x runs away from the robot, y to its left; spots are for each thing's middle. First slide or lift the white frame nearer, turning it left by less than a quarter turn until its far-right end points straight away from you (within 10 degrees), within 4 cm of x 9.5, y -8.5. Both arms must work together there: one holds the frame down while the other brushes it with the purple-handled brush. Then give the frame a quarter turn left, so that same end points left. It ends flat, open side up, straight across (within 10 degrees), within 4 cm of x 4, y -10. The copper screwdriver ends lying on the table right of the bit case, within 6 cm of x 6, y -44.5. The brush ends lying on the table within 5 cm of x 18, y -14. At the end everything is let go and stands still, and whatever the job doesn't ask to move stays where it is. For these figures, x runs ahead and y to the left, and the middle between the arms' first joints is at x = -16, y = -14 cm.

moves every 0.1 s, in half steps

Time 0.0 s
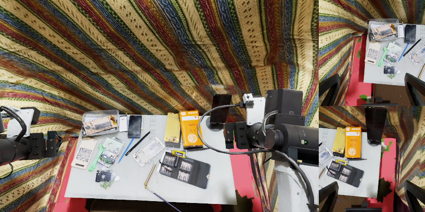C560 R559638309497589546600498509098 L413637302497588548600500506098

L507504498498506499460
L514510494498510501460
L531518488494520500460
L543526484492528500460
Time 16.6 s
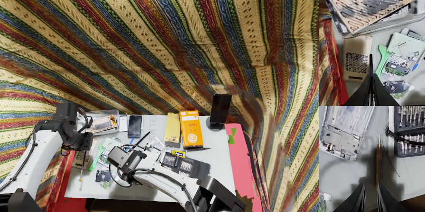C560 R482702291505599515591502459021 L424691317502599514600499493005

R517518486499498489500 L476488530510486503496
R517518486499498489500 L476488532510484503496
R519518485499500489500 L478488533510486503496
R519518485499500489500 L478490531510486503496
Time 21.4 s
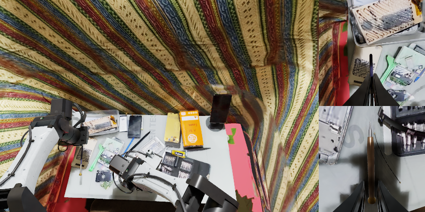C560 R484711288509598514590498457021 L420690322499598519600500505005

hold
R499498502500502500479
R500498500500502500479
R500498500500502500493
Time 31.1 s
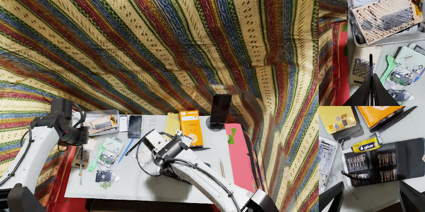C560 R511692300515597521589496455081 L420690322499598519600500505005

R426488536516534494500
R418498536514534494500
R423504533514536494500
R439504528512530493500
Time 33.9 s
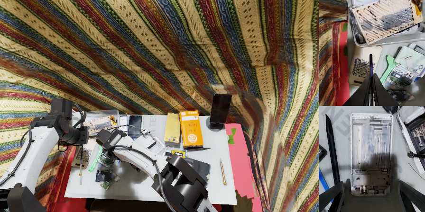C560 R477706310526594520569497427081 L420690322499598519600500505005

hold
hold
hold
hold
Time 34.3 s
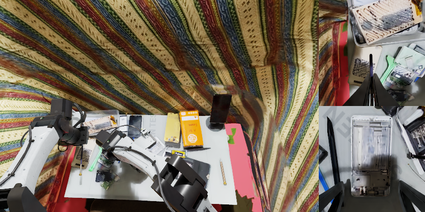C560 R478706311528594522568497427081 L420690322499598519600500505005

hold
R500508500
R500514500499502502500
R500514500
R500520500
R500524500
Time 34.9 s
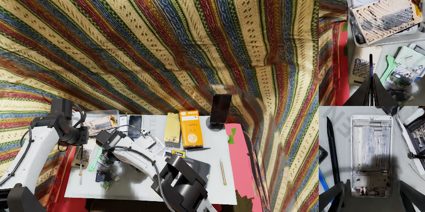C560 R478706311527594522568497427081 L420690322499598519600500505005

R500524500
R500524500500502500500
R500524500
R502524499
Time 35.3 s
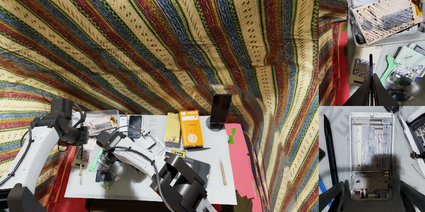C560 R478708311527594522568498426081 L420690322499598519600500505005

R502522499
R502518501
R500516500
R500514500
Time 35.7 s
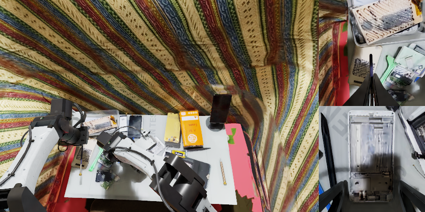C560 R478709311527594522568498426081 L420690322499598519600500505005

R500514500
R502514499
R502512499
R502506501
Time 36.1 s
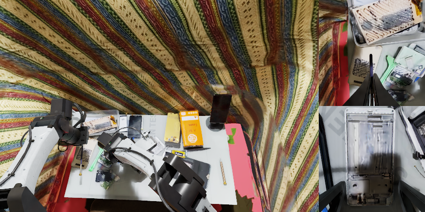C560 R478711310528594522567497426081 L420690322499598519600500505005

R498502501
hold
hold
R500500500500502500475
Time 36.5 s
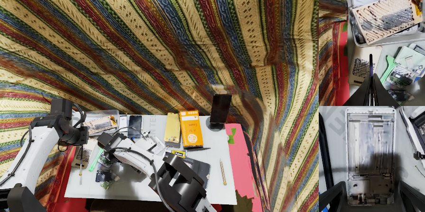C560 R478711311528594522567498426075 L420690322499598519600500505005

R502500501500502500475
R502500501500502500486
R502500501498500499491
R502496501498500499491
R502492501498500499491
R501486498
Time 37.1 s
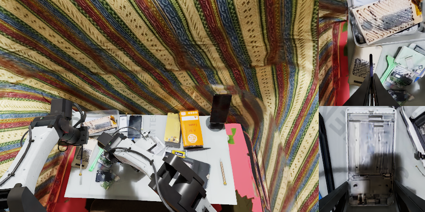C560 R478711311528593522567498426066 L420690322499598519600500505005

R501480498
R500468500
R499456502
R499440498499496502490 L507500504502498501496
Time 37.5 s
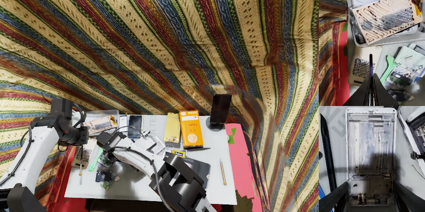C560 R478709311528593522567497426066 L420690322499598519600500505005

R500428492499492502490 L512500508
R500434479499480502490 L527498514504494501496
R497440470501468504490 L537496522504492501496
R492446458502456507490 L553492533506488502496
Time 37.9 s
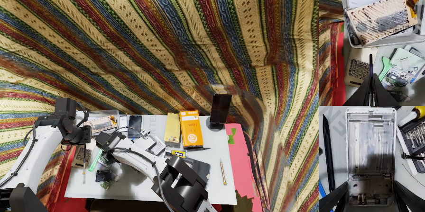C560 R479705308529593522572493431066 L423690324499598519600500507005

R489454453504448507490 L559490539508486502496
R482462457503444509490 L564490542508482502496
R478466462505442510490 L568490544508478502496
R477466466505442512490 L568490546508476502496
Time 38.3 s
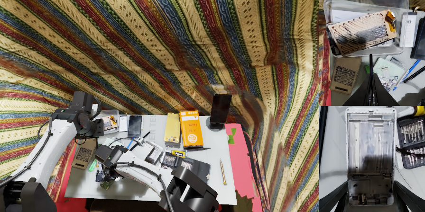C560 R480704299524594526587491452066 L435688331497597523599500511005

R477466466507444512490 L565490541508474502496
R476466468507446512490 L561494533507476504496
R474466469506448514490 L556496528505476504496
R475468472504452514490 L552502522505480504496
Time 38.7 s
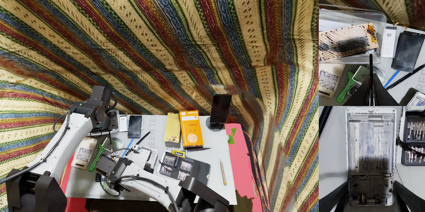C560 R479704293516594530596492475066 L446687337495596527598500519005

R476468474504454514490 L549506517505482504496
R475470474502458513490 L543510511507484506496
R475470472502460513490 L543512509507486506496
R475480474502464513490 L537514509509488505496
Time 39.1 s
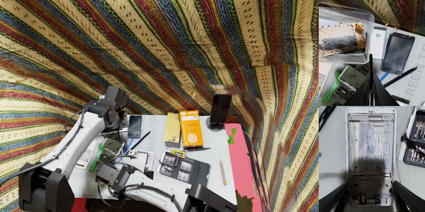C560 R479703289511594532599492491066 L453688338492596528597501524005

R478488477502466513490 L534514510511490505496
R478496483502474513490 L527514508509492505496
R476500491502482513490 L520516504507494504496
R474496496502488515490 L513520500505494506496
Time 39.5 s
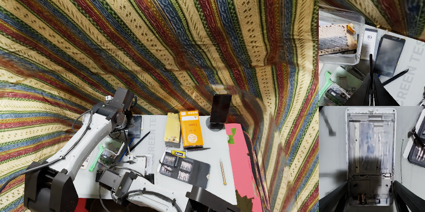C560 R479706286508594533600491502066 L459689339491594532596500526005

R473492498502490515490 L505520497503496505496
R478494497502492513490 L503520497501496504496
R480498496500492513490 L504520495
R482502497501494511490 L506520495501498504496
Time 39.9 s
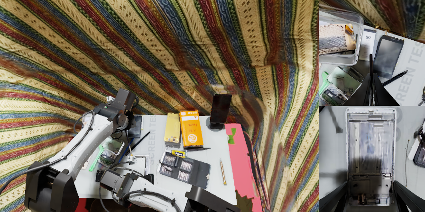C560 R478708286505594534600493504066 L460689339491594534596499528005

R482498497501494511490 L506520493
R482498497501494511490 L506522493
R482500497500494508490 L504520495500498506496
R485498495500494508490 L502518494500498506496
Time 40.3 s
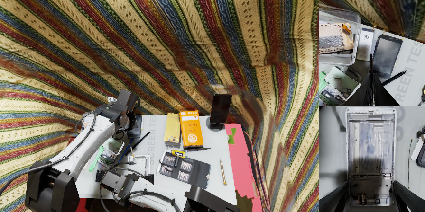C560 R478709286504594534600495504066 L461690339491593535596499527005

R485496495500494508490 L500518494498498506496
R487496496500494506490 L498518493
R487494496500494506490 L497516495
R487494496500496506490 L497516495
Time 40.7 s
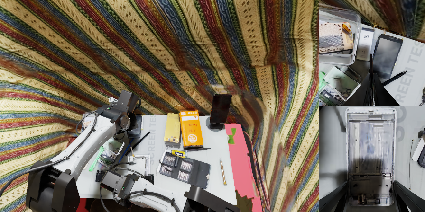C560 R478709286503594534600495505066 L461691339490593534596500528005

R487494496500496506490 L499514496
R489494495498496506490 L499510496
R491494495498496506490 L499504498
R494494498
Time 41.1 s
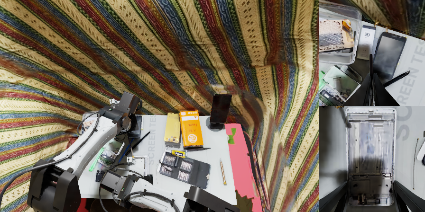C560 R477710286501594534600496506066 L461692338488594533596502528005

R496492499
R496490501
R498490501
R498490501
R498492501
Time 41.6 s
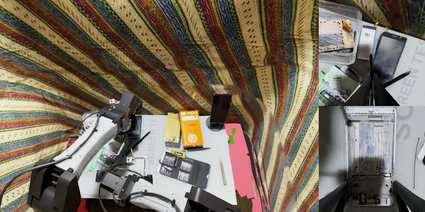C560 R476709285500594533600497507066 L461693338488593533596502528005

R499494502
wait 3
R499504502
R499510504
R499514504 L500504500
R501518502 L499510502
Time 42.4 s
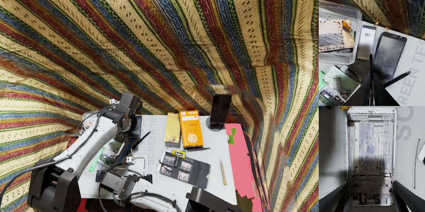C560 R476709286499594534600498507066 L461693338488593533596502528005

R503520503 L501516502
R504520501 L501520502
R504518501 L501522502
R506518502 L501526504
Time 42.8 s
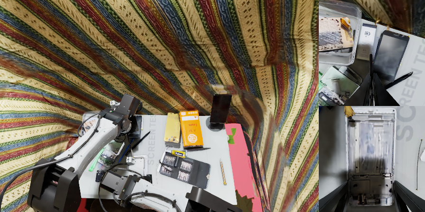C560 R475709286498594534600499507066 L461695338488593534596502528005

R506518500 L503522505
R508518500500502494490 L503522505
R508518500500502494490 L501524504
R506516500 L501524502
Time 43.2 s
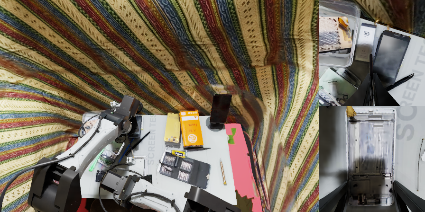C560 R476710286499594534600499507066 L461697338488593534596501528005

R506510502 L508520500500502500496
R504508499 L516516496500504500496
R502506499 L531512493500508500496
R503504497 L547510489500512500496
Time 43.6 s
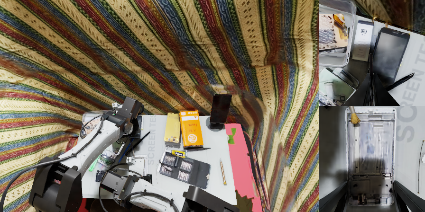C560 R476711286499594535600498507066 L463698338489593535597501526005

R503504497 L555508483500516500496
R502504499 L556510481498516501496
R502504499 L542510486498512501496
R502504499 L531510488498508501496
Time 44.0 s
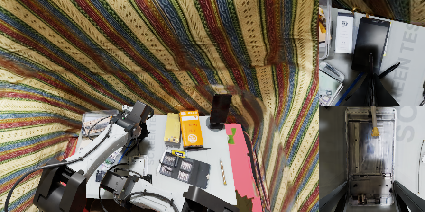C560 R476711286499594535600498507066 L471699335492593536598501519005

R502504499 L509510498
R502504499 L493510504498498501496
R502504499 L474510511498494501496
R502504499 L461512518498490501496
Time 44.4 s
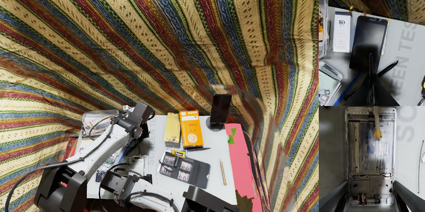C560 R476711286499594535600498507066 L471699335492593536598501519005

R502504499 L446512521498486501496
R502504499 L441512522498484501496
R502504499 L453512517498488501496
R502504499 L467512513498492501496
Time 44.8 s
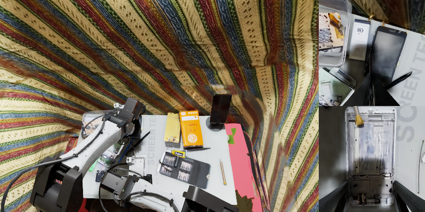C560 R476711286499594535600498507066 L463699338489593535596501526005

R502504499 L490512505
R501504498 L504512499498502501496
R502504499 L525514493499508502496
R502504499 L539514489499512502496
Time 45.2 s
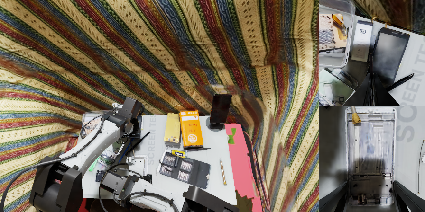C560 R476711286500594535600498507066 L463699338489593535596501526005

R502504499 L553514483498514501496
R502504499 L559514478498516501496
R502504499 L545514482498512501496
R502504499 L531514488498510501496
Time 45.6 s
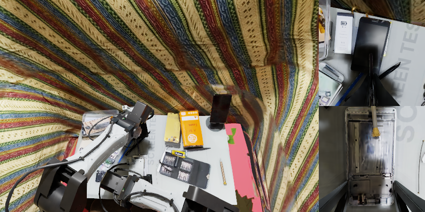C560 R476711286500594535600498507066 L472699335492593536598501518005

R502504499 L507514496498502501496
R501504498 L493514502
R501504498 L474516509498494501496
R502504499 L460516515498490501496
R502504499 L444516519498486501496
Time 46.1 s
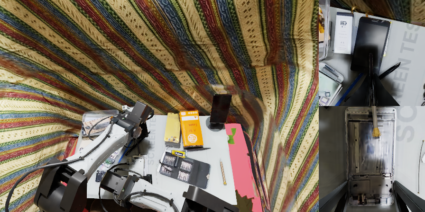C560 R476711286500594535600498507066 L471699335492593536598501519005

R502504499 L437516523498484501496
R502504499 L451514517498488501496
R502504499 L465514512498492501496
R502504499 L489514503
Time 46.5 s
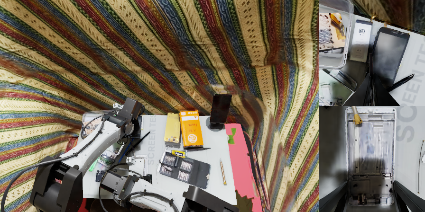C560 R476711286500594535600498507066 L463700338489593535596501527005

R501504498 L504514499498502501496
R502504499 L523514492498508501496
R502504499 L535516490498510501496
R502504499 L535516488498510501496
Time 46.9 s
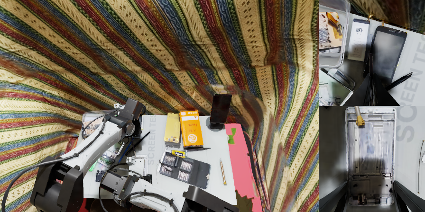C560 R476711286500594535600498507066 L465700338490593536597501525005

R501504498 L533516487498510501496
R502504499 L526516489497508503496
R502504499 L522516490497508503496
R502504499 L522514490497508503496
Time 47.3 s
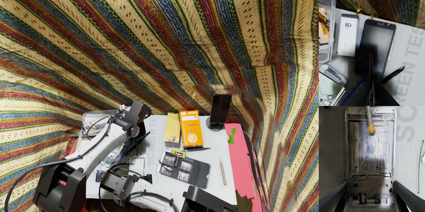C560 R476711286500594535600498507066 L469700336492593536598501521005

R502504499 L519514491498506501496
R502504499 L517514493498506501496
R501504498 L517516491498506501496
R501504498 L515516492497506503496
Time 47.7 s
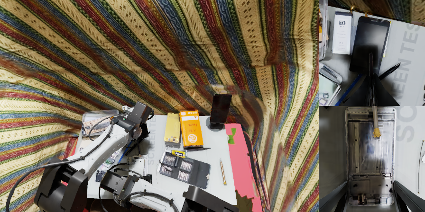C560 R476711286500594535600498507066 L472700335493593536598501519005

R502504499 L512516493
R502504499 L506514495
R502504499 L503514497
R502504499 L501514496
R501504498 L501514496
R501504498 L501514498
R502504499 L501512498
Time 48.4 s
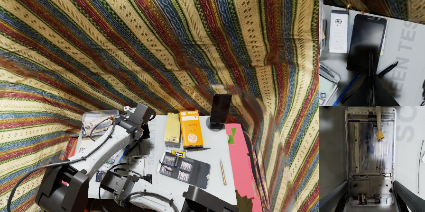C560 R476711286500594535600498507066 L473701335493593536598501518005

R502504499 L501512496
R502504499 L501508496
R502504499 L501504496
R502504499
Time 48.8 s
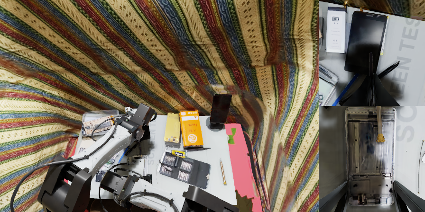C560 R476711286500594535600498507066 L473702335492593535598502517005

R502504499 L498496499
R501504498 L498496499
R501504498 L498496499
R502504499 L500496500
R502504499 L500496500
R502504499 L501494504
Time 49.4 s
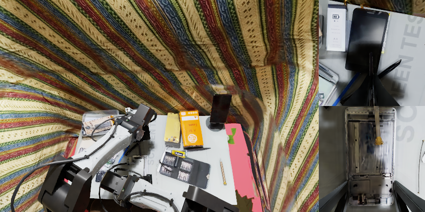C560 R476711286500594535600498507066 L473703334491594534599503517005

R501504498 L501494504
R502504499 L501492504
R502504499 L500488506501498496496
R502504499 L502482509497498497496
R501494498 L502470513493500496496
R501484498 L506462516487500494496
R502462499 L504460514481504494496
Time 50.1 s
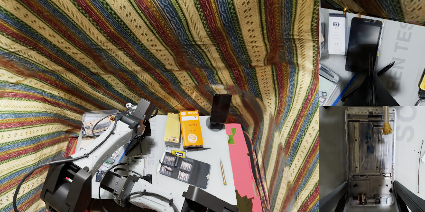C560 R476711286500594535600497506066 L474698337493594533599502516005

R501442498498498499490 L500464506475508494496
R502430499499486502490 L508480494474518496496
R497420503500476506490 L516494482474526496496
R494428505503462509490 L522506475477532499496
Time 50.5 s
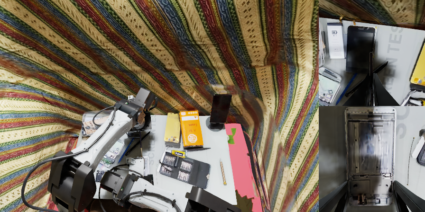C560 R478707284503595531599493512066 L476694339496597525600502508005

R491436508505452512490 L528510477482536499496
R495450509505446512490 L531510480486536498496
R498460508505442510490 L534506483489536497496
R493462508505438512490 L538504486490536497496
